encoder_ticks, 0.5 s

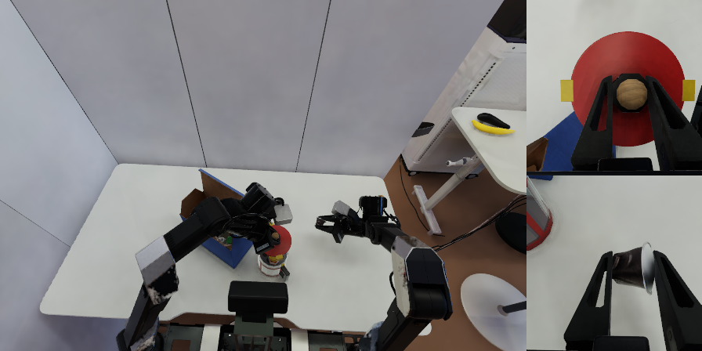R joints 0 104 -60 10 54 -49, 357 -197 104, 34 80 -50, 92 -39 0, 32. L joints -53 121 -137 69 -11 18, 248 -41 206, 16 -58 -80, -96 -27 0, 28. Camera -45 -3 853, 62 1 -78, 5 -100 3
2048,3228,1371,2160,2664,1488,32,1443,3421,495,2836,1921,2249,28

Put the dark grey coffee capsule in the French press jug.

2127,3316,1115,2593,2732,1179,27,1443,3421,495,2836,1921,2249,21
